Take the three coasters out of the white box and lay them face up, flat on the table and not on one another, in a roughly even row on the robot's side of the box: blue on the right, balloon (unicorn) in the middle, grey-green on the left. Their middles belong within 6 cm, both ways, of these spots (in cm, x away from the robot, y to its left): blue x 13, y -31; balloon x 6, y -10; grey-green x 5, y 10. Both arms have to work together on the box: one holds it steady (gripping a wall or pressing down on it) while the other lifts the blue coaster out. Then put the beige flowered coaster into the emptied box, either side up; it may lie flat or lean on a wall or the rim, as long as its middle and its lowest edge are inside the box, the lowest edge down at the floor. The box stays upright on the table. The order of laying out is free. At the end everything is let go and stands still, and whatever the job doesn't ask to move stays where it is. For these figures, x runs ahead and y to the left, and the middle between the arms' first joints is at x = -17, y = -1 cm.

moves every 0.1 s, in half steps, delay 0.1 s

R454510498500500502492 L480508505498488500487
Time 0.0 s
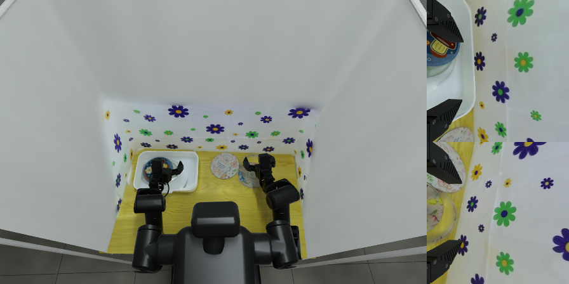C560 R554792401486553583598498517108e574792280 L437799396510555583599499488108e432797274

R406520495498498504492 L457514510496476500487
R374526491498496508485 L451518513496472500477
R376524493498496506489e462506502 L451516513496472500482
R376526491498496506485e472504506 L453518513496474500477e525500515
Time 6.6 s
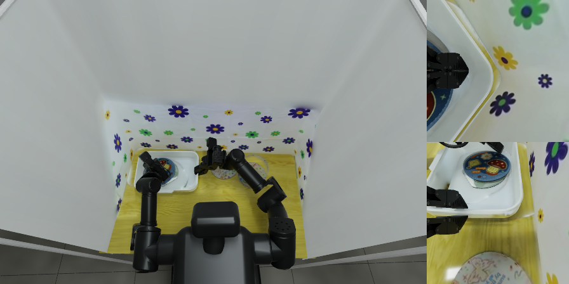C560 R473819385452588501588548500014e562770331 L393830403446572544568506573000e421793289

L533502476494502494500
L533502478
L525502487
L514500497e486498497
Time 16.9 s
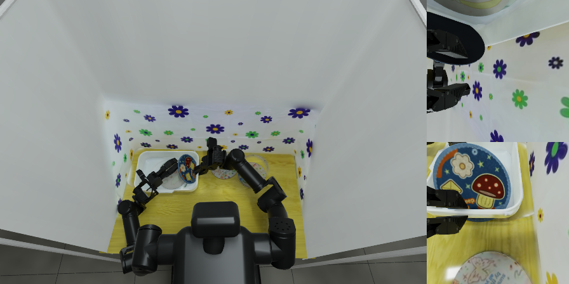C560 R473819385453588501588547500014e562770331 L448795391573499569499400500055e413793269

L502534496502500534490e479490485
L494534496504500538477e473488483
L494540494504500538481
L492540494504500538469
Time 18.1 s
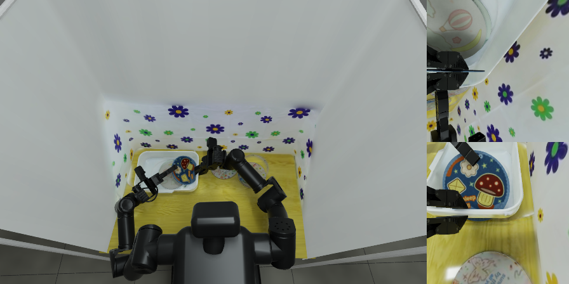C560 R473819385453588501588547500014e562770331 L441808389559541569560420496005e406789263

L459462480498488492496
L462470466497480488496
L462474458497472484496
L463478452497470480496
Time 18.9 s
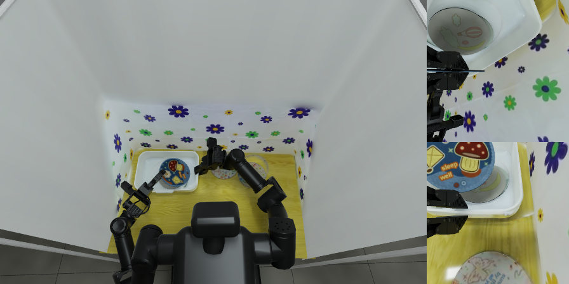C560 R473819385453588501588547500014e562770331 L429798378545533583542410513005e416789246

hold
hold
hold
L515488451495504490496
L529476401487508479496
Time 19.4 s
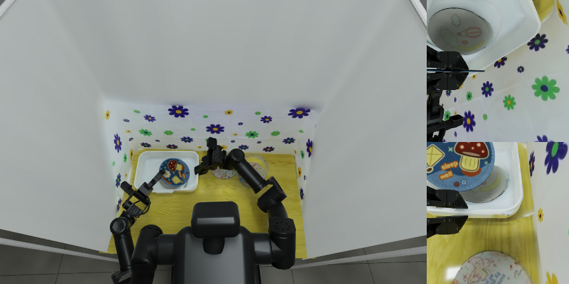C560 R473819385453588501588547500014e562770331 L430797376546533582541410513005e416787243

L548488398485512483496
L565498417489514487496e488450431
L595508447492520492496e482466461
L618522466492526496496
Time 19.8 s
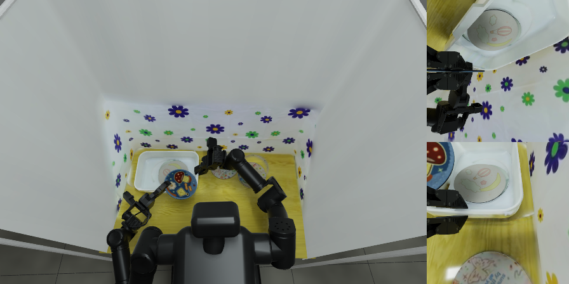C560 R473819385453588501588547500014e562770331 L444795357559534573532407517005e415781231

L629522479494528496496
L629520483496528498496
L631520483498528498496e490516532
L631518483498528496496e488518537
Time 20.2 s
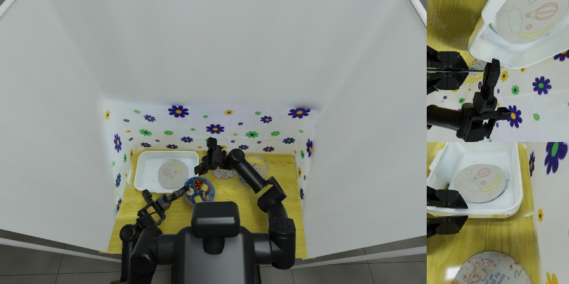C560 R473819385453588501588547500014e562770331 L469800354572535559534407514005e415783234

L631520481496528496496
L629522483496528496496
L629520485496526496496
L629520485496524498496
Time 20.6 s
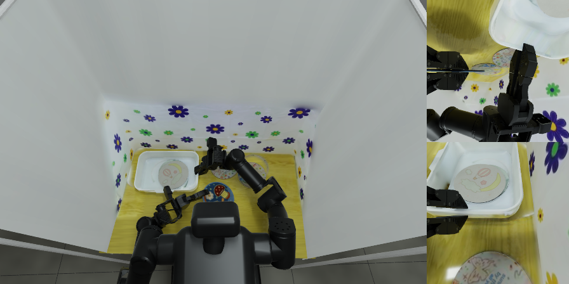C560 R473819385453588501588547500014e562770331 L492804350582535545534407511005e416787243

L627516489496522498496e523528559
L622514495496518500496e525526561
L618516498498512502496
L618512502496506502496
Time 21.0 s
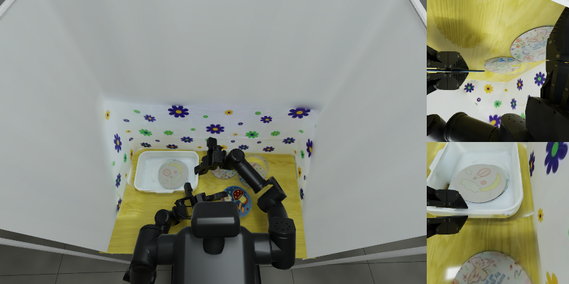C560 R473819385453588501588547500014e562770331 L520809349587537532536407508005e424794255

L614510506496504504496e552518545
L614506508496502504496e545514551
L614510506496502506496
L616508504496502506496
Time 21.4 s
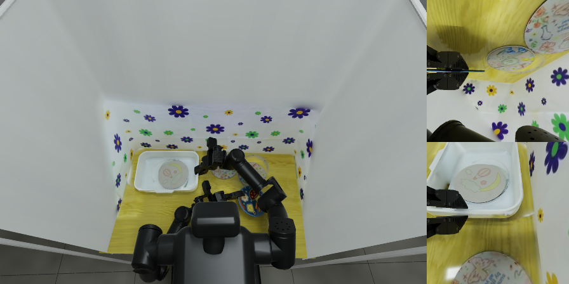C560 R473819385453588501588547500014e562770331 L540811351586541531539409511005e434797263

L610510508496500506496
L606512510496500504496e547500559
L570528504e509500555
L536544498
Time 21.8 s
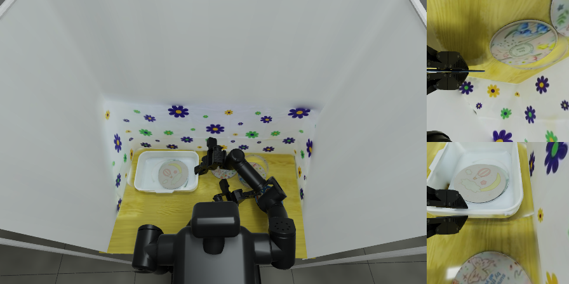C560 R473819385453588501588547500014e562770331 L561813353585544530542410514004e447797270

L504552496500502504514
L490546495498500502510e467502520
L484546497500500502521e457502522
L484548493500502504516
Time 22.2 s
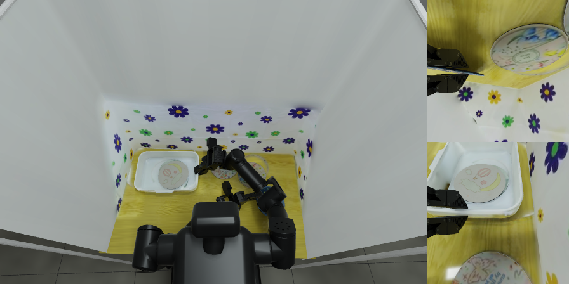C560 R473819385453588501588547500014e562770331 L562822352585545529542410514014e443798275

L465526486500500502511
L443510483500500500505
L435502478e424494490
L435498480e424490492
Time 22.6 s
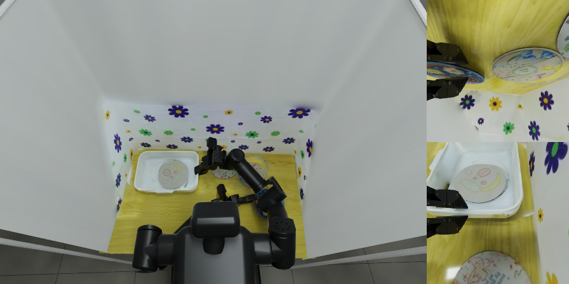C560 R473819385453588501588547500014e562770331 L552827349584545529543411514027e432797273

L439470477504506492514
L443438475507510482514
L437430481509510482524
L439430479509512482518
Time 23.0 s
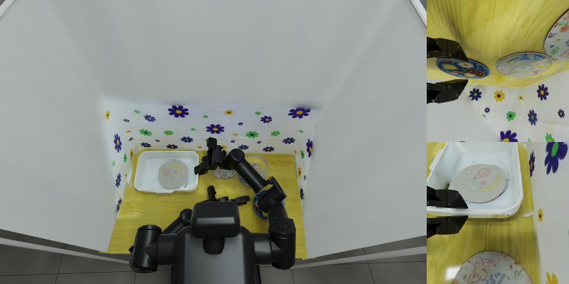C560 R473819385453588501588547500014e562770331 L542819344589537526536407509040e419795272

L463460488505508490512
L486492499
hold
hold
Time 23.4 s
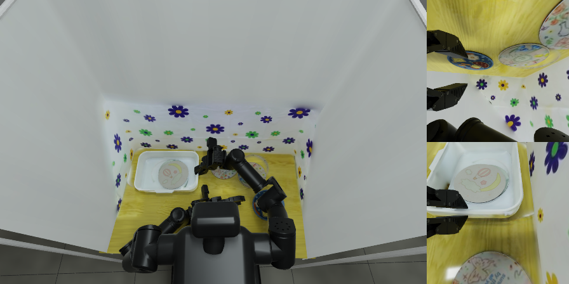C560 R473819385453588501588547500014e562770331 L536812342592531523531405505054e411792271

L498498502502498500500e500500496
L490492507510498503500e498500492
L477484517518498505500e495498488
L463480524526498509500e493496482
L450478531533496514500e489494475
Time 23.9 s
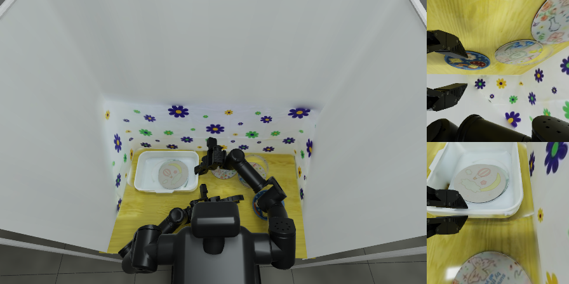C560 R473819385453588501588547500014e562770331 L533810344591531526533406496054e410791269

L438480535539496518500e486492471
L424486538543496524500e484490467
L408494541544494532500e484488463
L391500544544492540500e482486459
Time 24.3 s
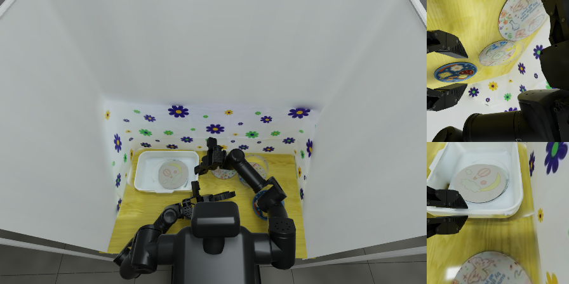C560 R473819385453588501588547500014e562770331 L519807351585536538548418470054e407790264

L377506545542490546500e480482459
L361512547539488552500e480480459
L347514544533486556500e480478459
L334508541529484560500e482478459
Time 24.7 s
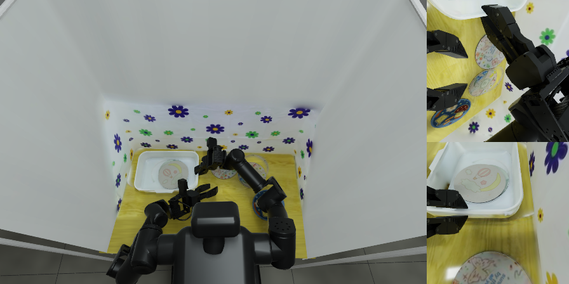C560 R473819385453588501588547500014e562770331 L489810362563552558578457454054e403786255

L326502537525482559500e482476461
L322494528521480559500e482474463
L329482519517482555500e484476465
L341472511513482549500e486476469
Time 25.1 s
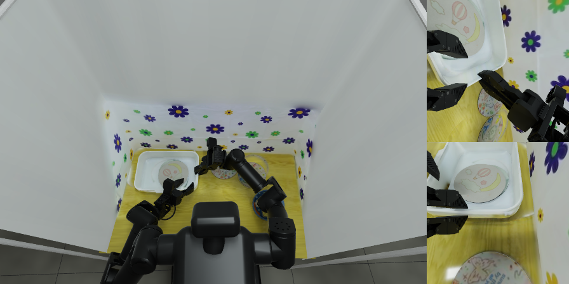C560 R473819385453588501588547500014e562770331 L457810368533561572592497461054e400782248

L359468506512482543500e487478473
L386468500508484534500e489482477
L416474495505488524500e493486484
L450482499503492514500e495490490
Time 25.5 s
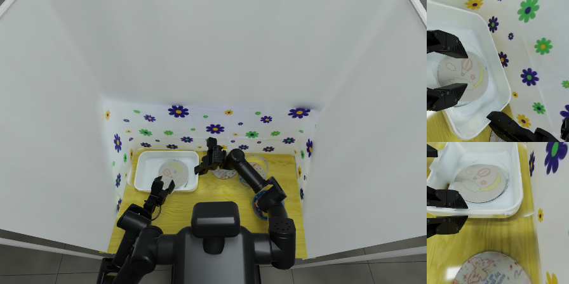C560 R473819385453588501588547500014e562770331 L430804369507561579593525473054e398778244

L482492499502498506500e498496494
L496498500
hold
hold
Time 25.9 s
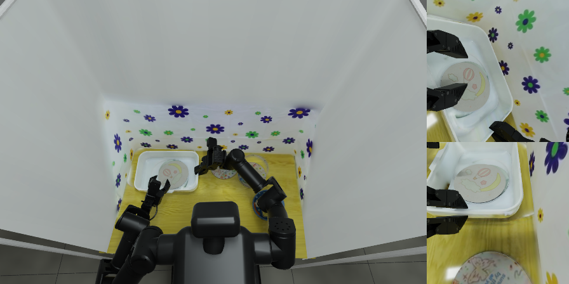C560 R473819385453588501588547500014e562770331 L426802368502560580592530475054e398778244

hold
L491522520495494488500
L482544537487488475500
L475552549486486471500
L475548551488486471500
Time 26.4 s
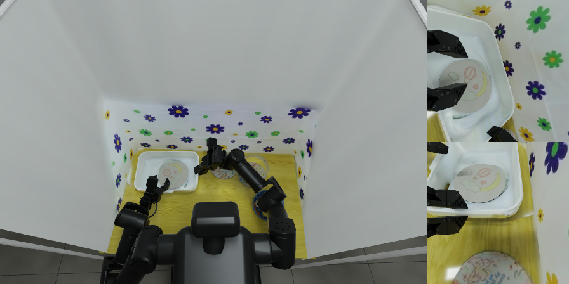C560 R473819385453588501588547500014e562770331 L424810374507566575596515478054e402783250

L475550549486484471500
L477550549486486469500
L477548551486486469500e505514564
L473552549486484471500e499508564
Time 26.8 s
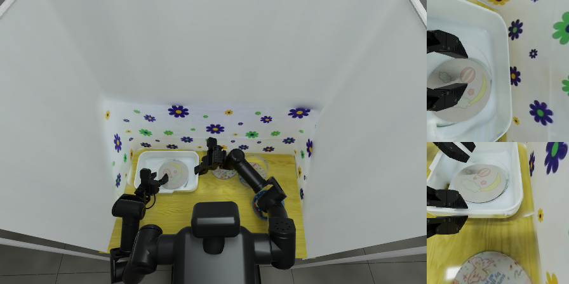C560 R473819385453588501588547500014e562770331 L420821383515571569599491487054e406789261

L476538531491490485500
L489524513
L502520504
L500524500
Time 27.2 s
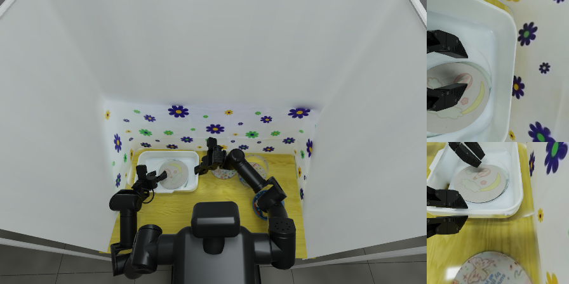C560 R473819385453588501588547500014e562770331 L417826387517572567598484492054e406789266

L500520496
L498512498
L516504501e496498498
L534502500e504502498
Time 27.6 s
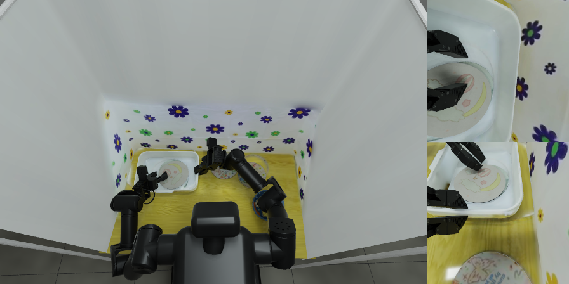C560 R473819385453588501588547500014e562770331 L418829387517573567598484493054e406789265

L544502498
L548500499
L550500499
L550500501
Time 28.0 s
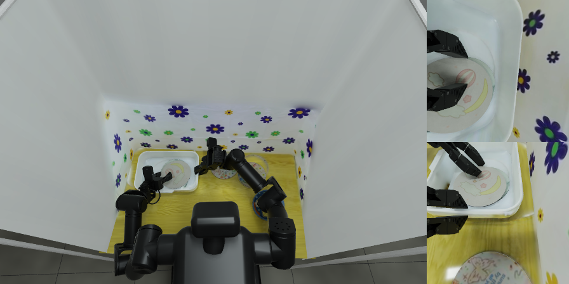C560 R473819385453588501588547500014e562770331 L425829387516573567599485493054e409790265

L548500501
L550498499e512504503
L544498498e504502500
L536500500
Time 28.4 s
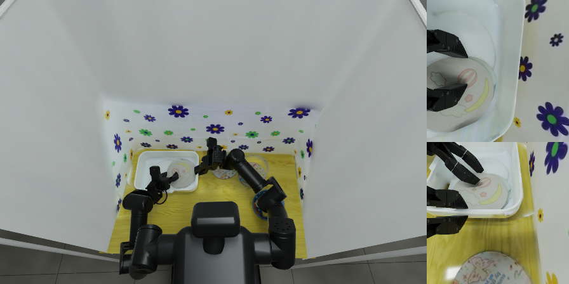C560 R473819385453588501588547500014e562770331 L435830387516573566599485493055e413792266

L520498501
L516498499
L516500499
L516500499
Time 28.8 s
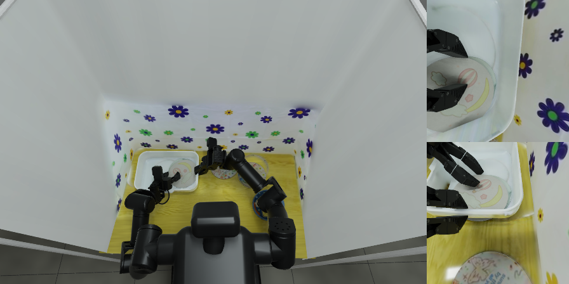C560 R473819385453588501588547500014e562770331 L436830387515573567599486494056e413792266

L516500499
L516498499
L516498499
L516500499
L516500499
L516498499
L516498499
L516500499
L514500499
L500500498
L484500497
L486498507
L489500519
L505498516e491498514
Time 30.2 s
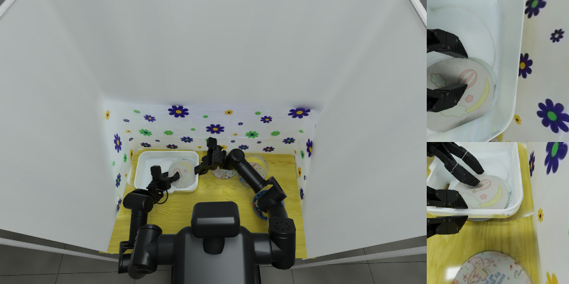C560 R473819385453588501588547500014e562770331 L435829389518573566598484492056e411792267

L516500505e496498506
L516502501
L518500499
L516500499
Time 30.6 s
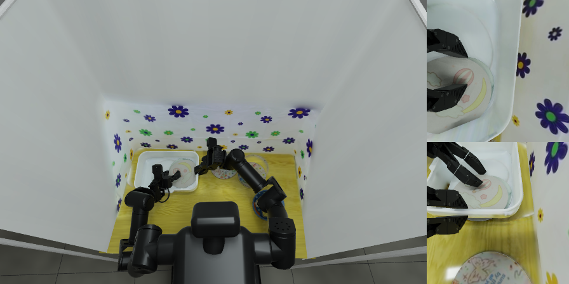C560 R473819385453588501588547500014e562770331 L436830389515573567599486493056e411792268

L516498499
L516498499
L516498499
L514498499
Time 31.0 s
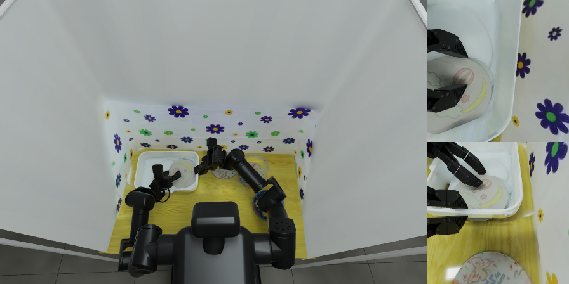C560 R473819385453588501588547500014e562770331 L436830390515573567599486494056e411792269

L514498499
L516498499
L516498499
L514498497
L514500497
L516498499
L516498499
L514498497
L510494499500504494500
L506490498500502492500
L508474498499502478500
L510464499500502466500
L510452503502500460500e490496501
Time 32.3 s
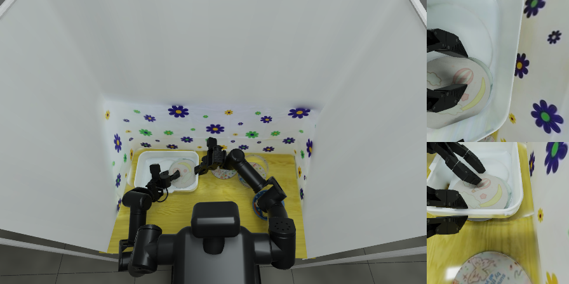C560 R473819385453588501588547500014e562770331 L436827389522572566597477493056e411792269

L512450499500500458500e488494503
L514450497500502458500
L514452497498502460500
L514452499498500460500
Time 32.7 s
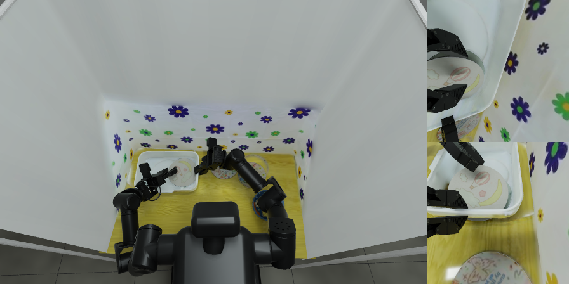C560 R473819385453588501588547500014e562770331 L440815389545560566584446492057e409791269

L496454506500496462500e478490501
L494458506500496462500e468486492
L494472500496496464500
L500470500496496462500
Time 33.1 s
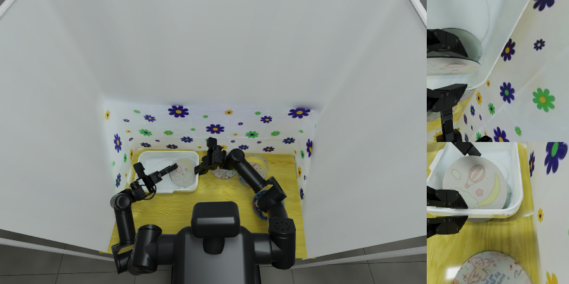C560 R473819385453588501588547500014e562770331 L441806389560545566564424493056e408790270

L500468504496496462500e492496498
L502470504498496462500e490496493
L504480500496496464500
L508482498496498462500
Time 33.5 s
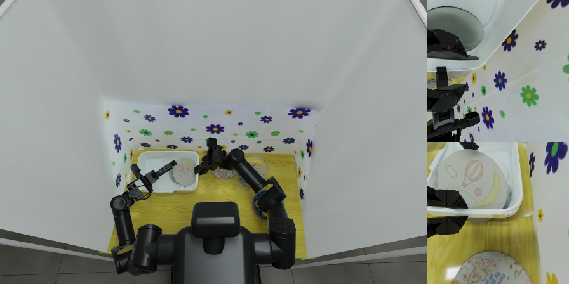C560 R473819385453588501588547500014e562770331 L443798389569527567540408495056e409791270

L506482502496498462500
L508484502496496462500
L510486503496496462500e508504492
L508494502496496462500e505502490
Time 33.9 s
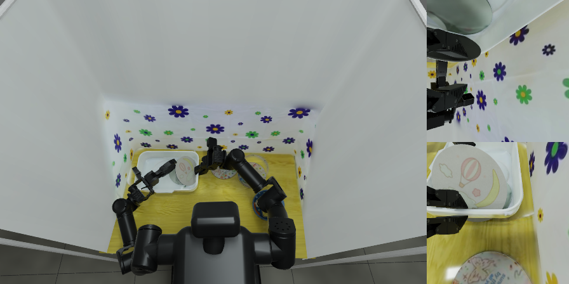C560 R473819385453588501588547500014e562770331 L445794390573509568515401497056e412792270

L508504498494498466500
L508514498497500484500
L508522500500500504500
L502528500501498524489
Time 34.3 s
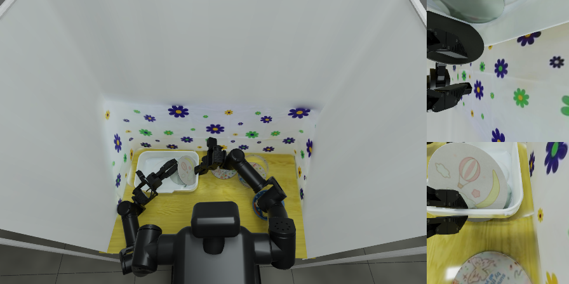C560 R473819385453588501588547500014e562770331 L447795389573498568498400499056e413793268

L500532498502498534489e481492485
L492536496504500538476e473488483
L492542494502502540481
L488540497502500540469
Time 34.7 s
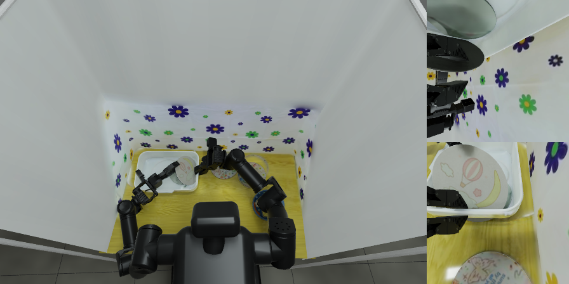C560 R473819385453588501588547500014e562770331 L447802389571514569521402497038e411791266

L484538497504500540477
L484532499504500540473
L486526499502500540482
L496512498502502530488
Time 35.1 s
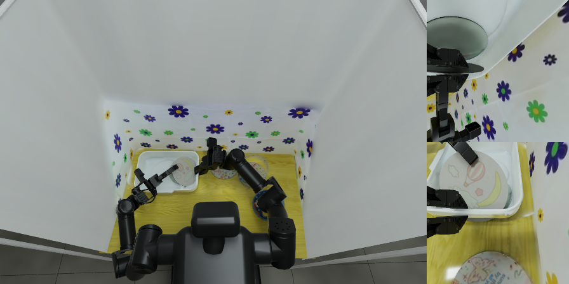C560 R473819385453588501588547500014e562770331 L443810389563533570549413497010e408790264

L504500496503502520492
L492480494501502510495
L476462491502502502496
L463458486500494496500
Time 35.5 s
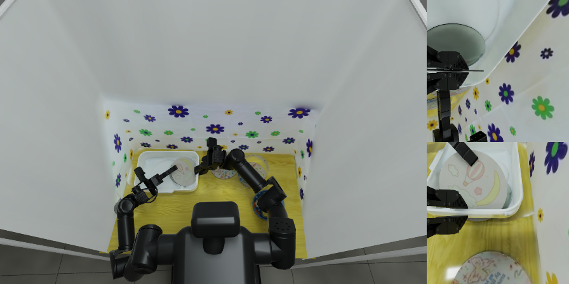C560 R473819385453588501588547500014e562770331 L442808388560540569559420495005e406789263

L455466484498486496496
L459472472497478488496
L462474466497472484496
L462480460495468482496
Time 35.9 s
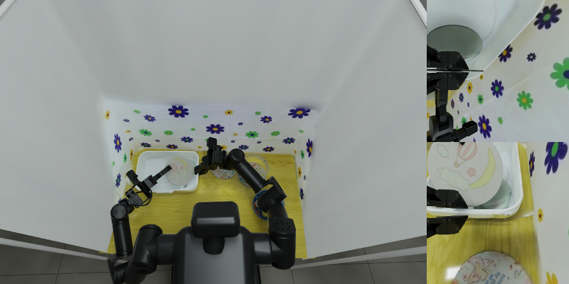C560 R473819385453588501588547500014e562770331 L434801383553536577552414504005e409789255

L462476460495468480496
L475488475497482488496e521490451
L488498491498494498496e493490480
L496500498
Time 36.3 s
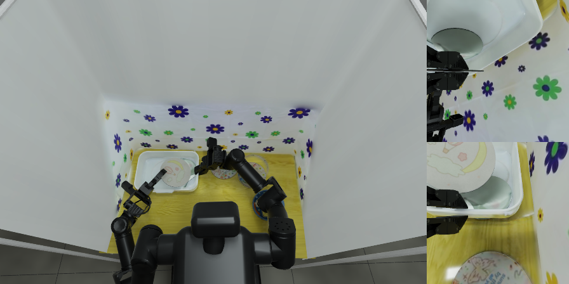C560 R473819385453588501588547500014e562770331 L430798378545533583542410513005e416789245

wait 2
L496500500
hold
L512500459495508490496
L529500417489518477496
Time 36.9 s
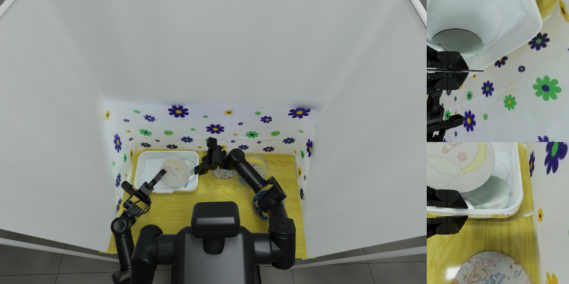C560 R473819385453588501588547500014e562770331 L431797375549532581539409512005e414786242

L533510402485520475496
L535512404485520475496e467450440
L555514415485520481496e475456449
L570520422485520489496
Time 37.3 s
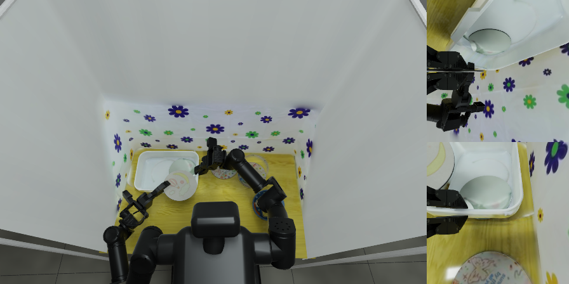C560 R473819385453588501588547500014e562770331 L438797358564529572526405516005e411780234

L600518435490522495496
L613520446492520500496
L625518457494520504496e515496485
L628520463494520506496e508498492
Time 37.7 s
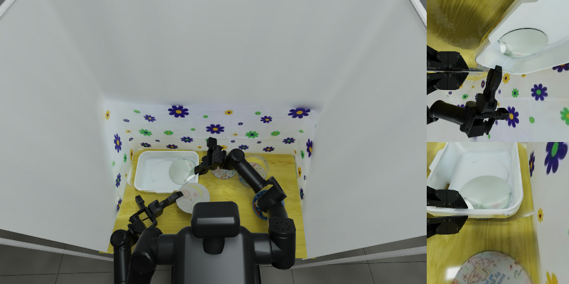C560 R473819385453588501588547500014e562770331 L458801346573533560527406519005e413778228

L630522469494518506496
L627522477496516506496
L623520489496512504496e523524519
L618522496496510504496e517524525
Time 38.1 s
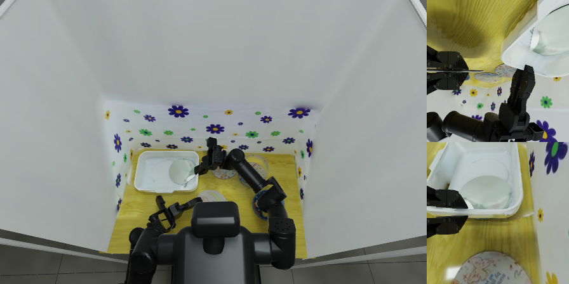C560 R473819385453588501588547500014e562770331 L483808341577540549535408520005e418780229

L616528496496510506496
L614526502498510504496
L578534502498506500496e508522530
L542544502e481508523
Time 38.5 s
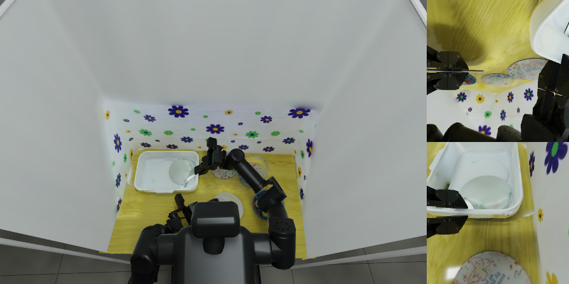C560 R473819385453588501588547500014e562770331 L504814341578544544539410521005e424785234

L510552493500502502514
L497542490500502502510
L486544491498502502521
L486544491498500500516e472494504
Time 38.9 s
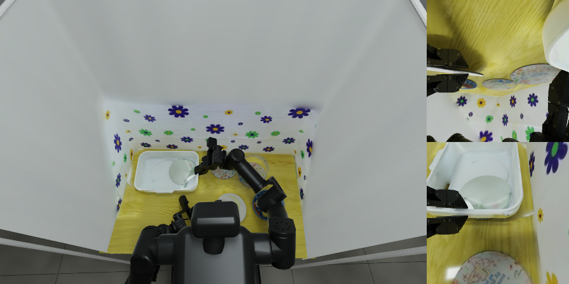C560 R473819385453588501588547500014e562770331 L507822340579544543539410520014e420785236

L465530482500500502511e456480492
L450512469
L440504467
L440504467
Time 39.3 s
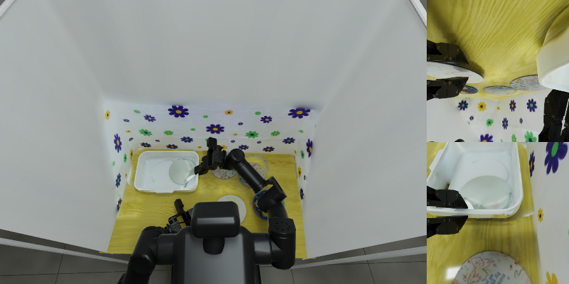C560 R473819385453588501588547500014e562770331 L499826337579544543540410520026e413782234

L463504478
L488504491
hold
hold
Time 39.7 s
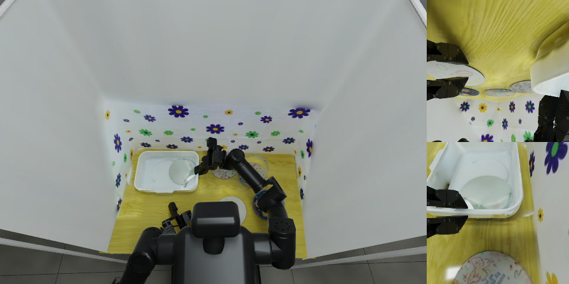C560 R473819385453588501588547500014e562770331 L493827333578545543540411520026e408777231

hold
L476464503504496492512
L450426507509490484512
L433420512513488487521
L433426514515488491516
